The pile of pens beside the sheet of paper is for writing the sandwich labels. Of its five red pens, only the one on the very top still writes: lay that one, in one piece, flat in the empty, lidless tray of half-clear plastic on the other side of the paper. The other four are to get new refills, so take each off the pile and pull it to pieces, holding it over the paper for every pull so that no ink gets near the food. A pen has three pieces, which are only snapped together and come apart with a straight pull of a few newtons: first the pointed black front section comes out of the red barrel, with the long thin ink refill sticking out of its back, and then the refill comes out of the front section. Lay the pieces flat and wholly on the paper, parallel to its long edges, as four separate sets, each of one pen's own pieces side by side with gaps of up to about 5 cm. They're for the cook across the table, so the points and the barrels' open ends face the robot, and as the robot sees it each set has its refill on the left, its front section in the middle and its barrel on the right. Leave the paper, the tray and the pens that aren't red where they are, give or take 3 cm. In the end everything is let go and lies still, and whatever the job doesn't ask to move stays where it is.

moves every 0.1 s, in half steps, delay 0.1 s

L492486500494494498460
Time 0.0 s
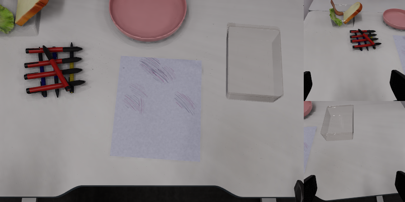C568 R579666275502560580600506493100 L424656278502549587600497499100

L486472501488490499460
L489446531474486491460
L495428558463484486460
L503428602457482482471
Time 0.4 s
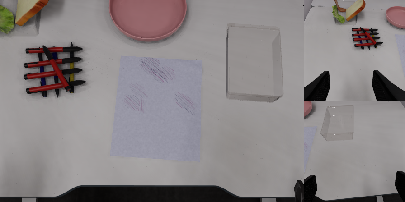C568 R579666275502560580600506493100 L423650281500557582600495504046

L506434630453480480488
L511462650453480482500
L519484657455480484500
L519514657457480488500
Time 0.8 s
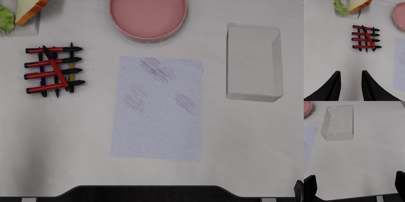C568 R579666275502560580600506493100 L424640303499576565598488516026

L519534653461480490500
L521556647464480492500
L520574641464482494500
L522588631466482496500
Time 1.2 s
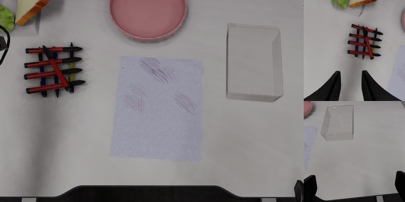C568 R579666275502560580600506493100 L427646329498590545595488530026

L522600623468482497500
L523614609468482499500
L523622599470484499500
L520632585470484501500
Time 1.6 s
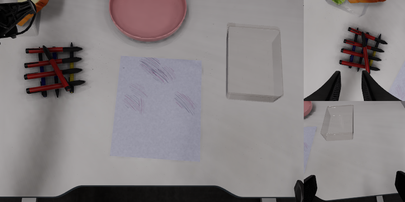C568 R579666275502560580600506493100 L431667353496597525591493542026

L520638577472484501500
L519632559474484503500
L518624545478486503500
L521590527484490499500
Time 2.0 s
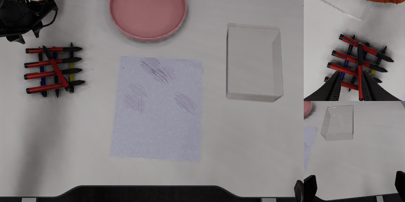C568 R579666275502560580600506493100 L434688364494599512587500549026

L527562515488492495500
L522538507494498496500
L518526505498502496500
L514516501
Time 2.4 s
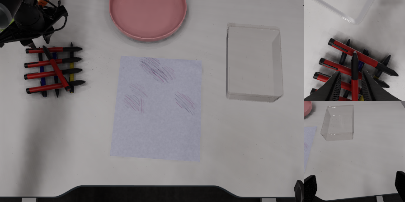C568 R579666275502560580600506493100 L436699367494600505586503551026

L510510500
L508508500
L508506500
L508506498
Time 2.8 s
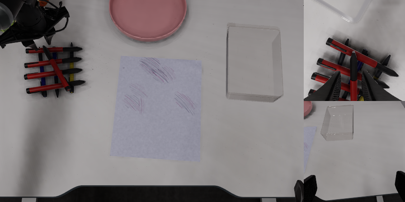C568 R579666275502560580600506493100 L436699367494600505586502551026

L508506498
L506506498
L506504498
L506504498
L506504498
L506504498
L506504498
L506504498
L504504500
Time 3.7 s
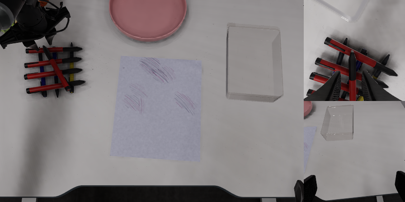C568 R579666275502560580600506493100 L437700367495600505586502551026

hold
hold
hold
hold
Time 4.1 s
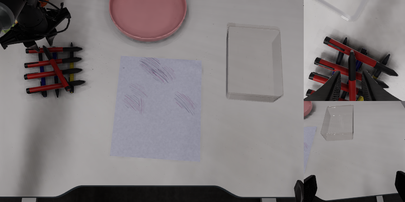C568 R579666275502560580600506493100 L437700366495600505586502551026

hold
L498514498500498502500
L494530496502496504500
L496540494
L500544496
L500538498
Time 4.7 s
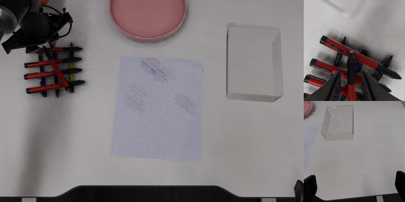C568 R579666275502560580600506493100 L438705366495600505586502552026

L500534500500498500500
L498526498500500500500
L498522496498502500500
L498514496
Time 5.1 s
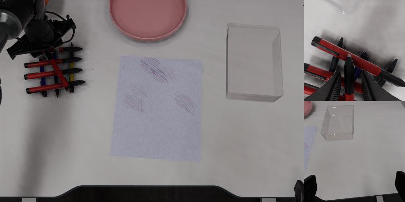C568 R579666275502560580600506493100 L438710365495600505586501552026

L496508498
L496504498
L496504498
L498504498
L498504498
L496504498
L496504498
L498504498
L498504498
L496504498
L498504498
L498504498
L498504498
L496504498
L496504498
L498504498
L498504498
L498502498
L496502498
L498504498
L498504498
L498504498
L496504498
L496504498
L498502498
L498502498
R500500500500500500460 L498502498500500500474
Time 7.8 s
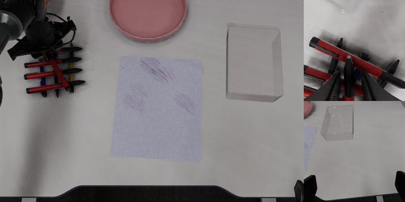C568 R579666275502560580600506493100 L439711365495600505586502551026

R500500500500500500460 L498502498500500500474
R500500500500500500460 L496502496498500500488
R500500500500500500462 L496502496498500500489
R500500500500500500475 L496504496498500500489
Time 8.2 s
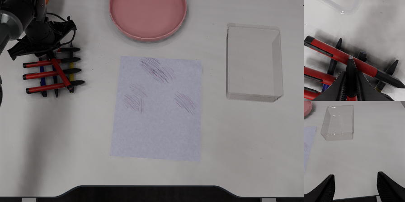C568 R579666275502560580600506493037 L439711366495600505586501551012

R500500500500500500491 L496502496
L498502496
L498502496
L496502496
R490488504498496502500 L496470496
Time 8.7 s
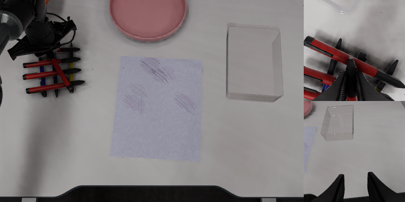C568 R579666275502560580600506493028 L439711366495600505586501551012

R480476511496492506500 L496438496500498500490
R445468533483476515500 L498424496
R416464552471462523500 L500414496504500500490
R385464577463454532500 L530438493512506489490
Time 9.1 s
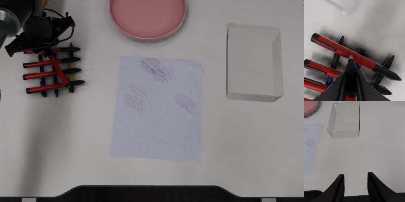C568 R574664278493566575599510500028 L438705365495600505586502551012

R370466594460452538500 L559466487515514481490
R365478606460458542500 L605484471519526469490
R363490610460464544500 L641490466522536459490
R367510612462474542500 L662486459524542451490
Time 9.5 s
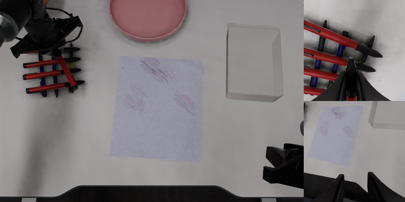C568 R554660292461578550592533519028 L449702361507599511590489543012

R373524614462480540500 L670480458524542447490
R381546610464488536500 L670486454518542447490
R385562607463492532500 L668494452512542447490
R392582597465498526500 L666490446508542446490
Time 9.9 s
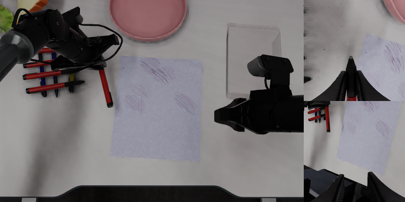C568 R531669312439576521579559515028 L479702352542590513589457516012

R398594591467504524500 L664486442503544444490
R413600574471506519500 L638482454502536452490
R425600564475508515500 L613480465502530460490
R444576545482506509500 L571480479501520474490
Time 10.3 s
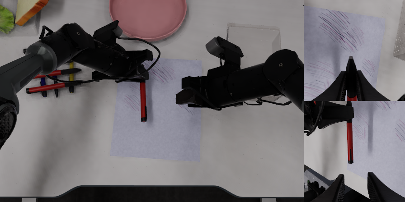C568 R517684324432573509573568502028 L500702345564577505577436500012

R459554530488504507500 L543482486501514484490
R476534511492502504500 L520492495502504492490
R488524495494500502500 L508502500502500498490
R494514494 L504500500
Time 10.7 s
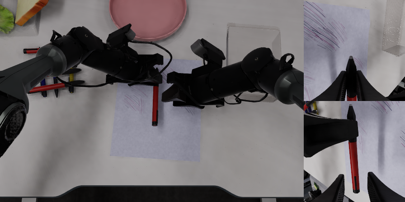C568 R511695328430571505571570494028 L507702343569572502572431496012

R496508494
R496506496 L504496498
R498504496 L504494498
R498504496 L504494498
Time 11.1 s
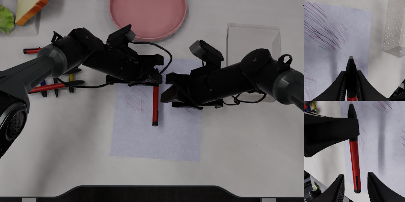C568 R511695328430571505571570494028 L507703343569572502572431496012

R498504496 L504494498
R498504496 L504494498
R498504496 L504494498
R498504496 L504494498
R498504498 L502496498
L502496498
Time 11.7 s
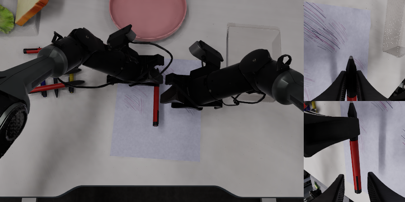C568 R511695327430571505571570494028 L507703343569572502572431496012

L502496500
hold
L500496500
L500496500
L500496500
hold
L500496500
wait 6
R496496506502500500500 L500498500
R493492514506500502500 L500500502
R481504517506500502500
R471514517508498502500
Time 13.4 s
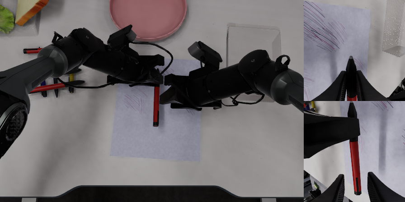C568 R510696328430571505571570494028 L507703343569572502572431496012

R467522516506498500500
R465524514506496500500
R473514513506498502500
R482506511506498502500
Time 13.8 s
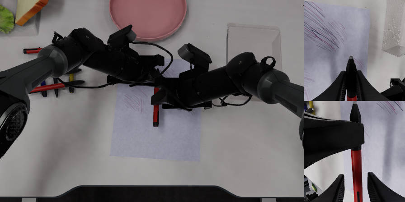C568 R505701329430572505572570497028 L507703343569572502572431496012

R492506502502500500500
R496510496500500498500
R498508496
R500506496
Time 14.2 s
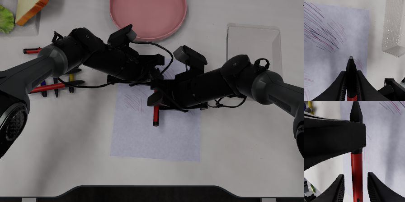C568 R504702329431572505572570498028 L507702343569572502572431495012

R500502500
hold
hold
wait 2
R500498500500500500471
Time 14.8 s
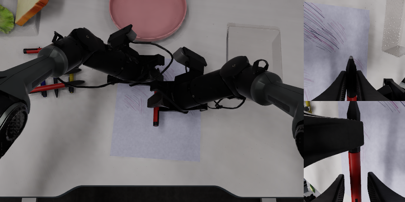C568 R504703328431572505572569497028 L507703343569572502572431495012

R500498500500500500471
R500498500500500500486
R500498500500500500489
R500498502500500500489
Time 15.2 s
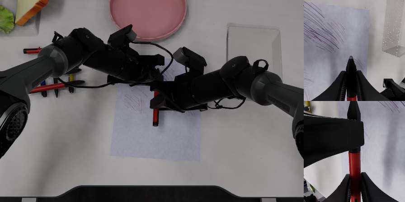C568 R504703328431572505572569497012 L507703343569572502572431496012

R500498500500500500489
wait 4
L500500500500500500514
L500500500500500500514
L500500500500500500511
hold
hold
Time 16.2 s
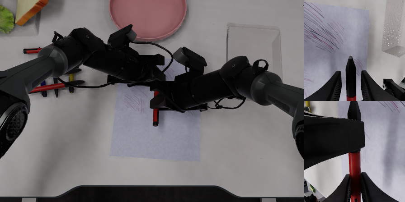C568 R504703328431572505572569497012 L507703343569572502572431496025

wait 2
L474476499
L450450498500498502500
R516470509500498498490 L425454517502478510500
R531442517498496496490 L411474534503458520500
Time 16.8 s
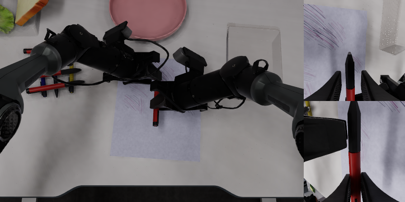C568 R504703328431572505572569497012 L504698344570572503572430496025

R561446527497498484490 L400498545499438526500
R586464534495502476490 L386510553495424532500
R606496537492504466490 L386506557493422530500
R618516537488504460490 L389498561495422526500
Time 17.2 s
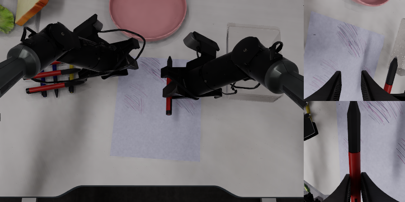C568 R513696333438578504578562498012 L489696350556581521578441522025

R620512539490504460490 L390510547487426527500
R620508539492504460490 L391522535479428525500
R624502540492506460490 L388520537477426523500
R630500544494506458490 L382514543477422523500
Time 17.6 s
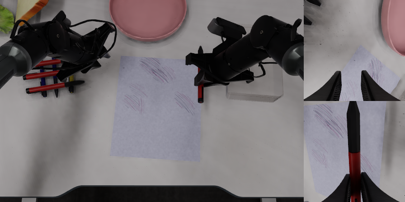C568 R534696341459591502591541494012 L469699357529591530567458562025

R642500548492506454490 L370512548473412521500
R652500551492508450490 L360510548471406519500
R638504544492508456490 L360510546469404515500
R620506535492506462490 L364510540466406510500
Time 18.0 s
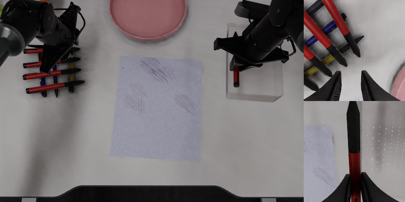C568 R554695350480598502598520492012 L452700365508597525536474590025

R579538522495502476490 L397510529472424503500
R549568516497500486490 L429510515476440497500
R514588507498500496490 L462510506486466497500
R492594504500502504490 L484508501492482498500
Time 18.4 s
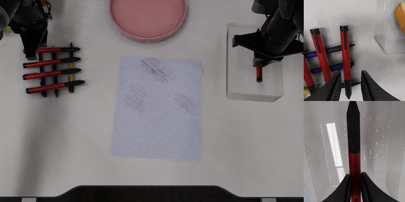C568 R566701353493600499599507490012 L435701371499599511497489599025

R488576503500500504490 L504512500498496500500
R486556503 L516516503502504500500
R488536501 L516514503
R490526498500498502490 L512510501
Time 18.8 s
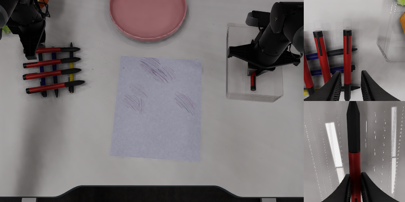C568 R565713353493600499599507490012 L435703370499600509493491599025

R492518498 L506508502
R494514498 L504508504
R496512498 L504508504
R496510498 L504508502
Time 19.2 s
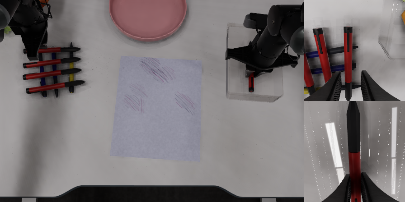C568 R565714353493600499599507490012 L436703370500600509494491599025

R496510498 L504506504
R496510498 L504506504
R496510498 L504506504
R496510498 L504506504
R496508498 L504506504
R498504498 L502506502
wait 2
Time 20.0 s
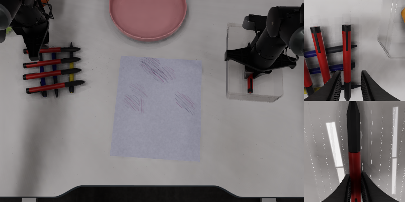C568 R564715353492600499599508490012 L436703371500600510494490599025

hold
hold
R500500500500500500516
R500500500500500500516
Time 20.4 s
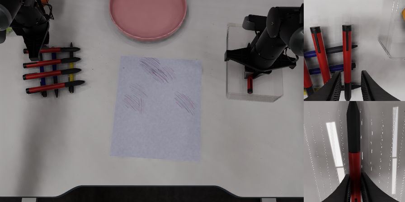C568 R564715353492600499599508490014 L436704371500600510494490599025

R500500500500500500512
hold
hold
hold
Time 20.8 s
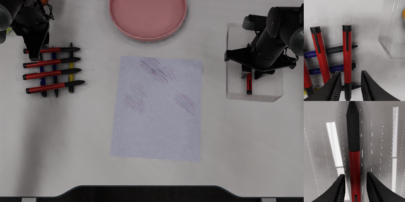C568 R564715353492600499599508490026 L436704371500600510494491599025

hold
R516462503502502498500 L488514501
R532424505502504494500 L476528501500498502500
R526390501502504498500 L484538501500500502500
R516370495500506504500 L496544500500502500500
R483404483503502512500 L500538500
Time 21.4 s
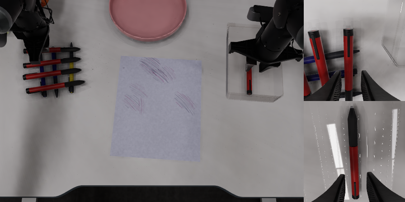C568 R566702354492600501599508490026 L435709370500600509494491599025

R453442474505498518500 L500530502
R412474456503498532500 L500522500
R377490442504496542500 L500518500
R355492437506496552500 L500512500
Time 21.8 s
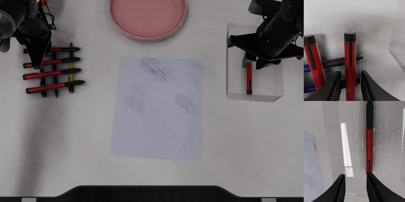C568 R554695347477597501597523491026 L435714370500600510495490599025

R345488437507496556500 L500506500
R343486437509498558500
R343484437509498558500
R359484444508498552500
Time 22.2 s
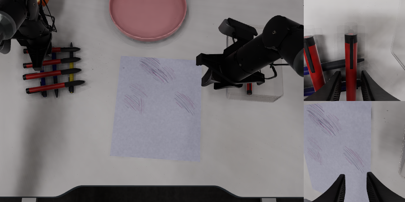C568 R528695335448585503585552493026 L435714370500600510495490599025

R378482452508498546500
R416494468503500532500
R445504480501502520500
R472506491498502510500
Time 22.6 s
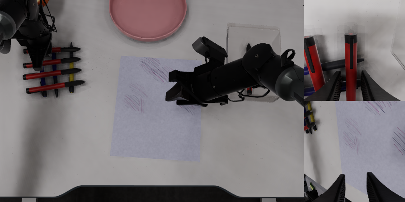C568 R512694328432573505573568494026 L435714370500600510495490599025

R486510493
R494506494
R498504496
hold
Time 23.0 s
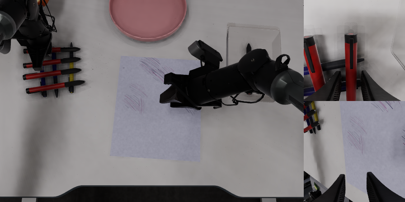C568 R511695328431572505572570493026 L435714370500600510495490599025

hold
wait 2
L500500500500502502475
L500500500500502502475
L498500500500500500488
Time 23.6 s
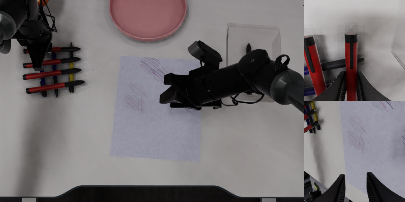C568 R510696328431572505571570493026 L436714370500600510495490599012

L498500500500500500489
L498500500500500500489
L498468500
L498436500
L498420500502500500490
L500412498504502500490
L526438493514520499490
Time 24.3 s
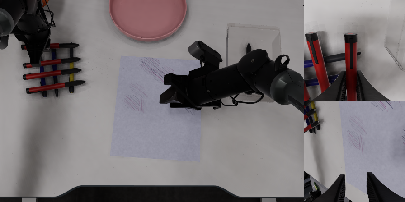C568 R510696328431572505571570493026 L436708370500599510496490599012

L553466486520538501490
L595482470530564497490
L626486464536582492490
L638482462539590486490
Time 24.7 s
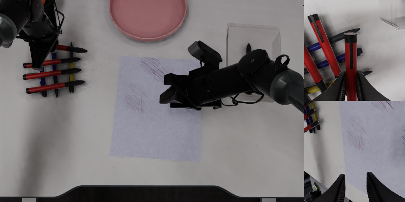C568 R510696328431572505571570493026 L447704364505598520527479594012

L640478464537590482490
L631476466533582478490
L623476468529576477490
L616486459521574475490
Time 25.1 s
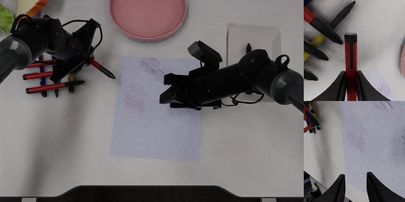C568 R510696328431572505571570493026 L469703357528592527564461566012

L616496449513576473490
L624486452515578469490
L630480454514582463490
L632478452510584461490
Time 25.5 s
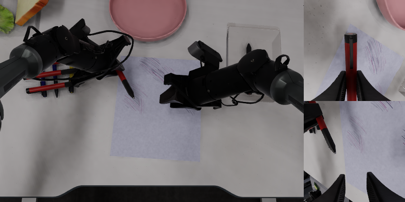C568 R510696328431572505571570493026 L488703349552584517578446530012

L628474452508582462490
L600476459505564470490
L573478467501548476490
L541490482499524486490
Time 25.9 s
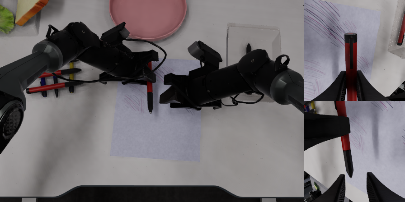C568 R510696327430572505571570493026 L504703343566575498575434500012

L520502493500508494490
L510500500
L508494502
L506492504
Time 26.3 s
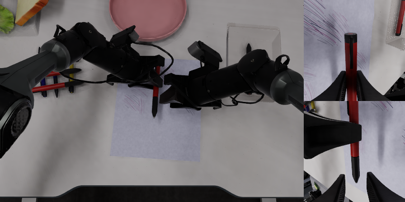C568 R510696327430572505571570493026 L507704341567573492573432495012

L506492504
L506490504
L506490504
L506490504
L506490504
L506490504
L506492504
L504492502
L504494502
